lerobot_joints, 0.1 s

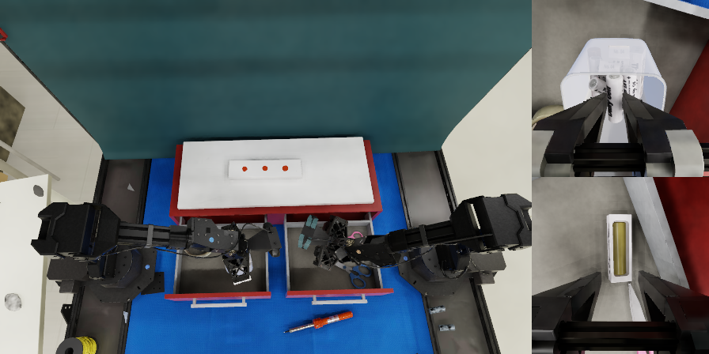R joints 1 4 45 -41 33 55, 71 -138 30, 36 25 -90, 89 -39 25, 34. L joints 1 7 23 -1 60 -13, 6 113 82, 0 1 -100, -97 -26 0, 12. Camera -158 30 1012, 41 0 -91, -2 -100 0
{"right_j1.pos": 0.7, "right_j2.pos": 4.1, "right_j3.pos": 44.6, "right_j4.pos": -41.3, "right_j5.pos": 32.9, "right_j6.pos": 55.0, "right_grip.pos": 54, "left_j1.pos": 1.4, "left_j2.pos": 7.2, "left_j3.pos": 22.8, "left_j4.pos": -0.7, "left_j5.pos": 60.4, "left_j6.pos": -12.7, "left_grip.pos": 19}

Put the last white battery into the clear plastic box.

{"right_j1.pos": 0.7, "right_j2.pos": 4.2, "right_j3.pos": 44.6, "right_j4.pos": -41.4, "right_j5.pos": 32.9, "right_j6.pos": 55.0, "right_grip.pos": 9, "left_j1.pos": 1.4, "left_j2.pos": 6.8, "left_j3.pos": 23.2, "left_j4.pos": -0.7, "left_j5.pos": 59.9, "left_j6.pos": -12.6, "left_grip.pos": 43}
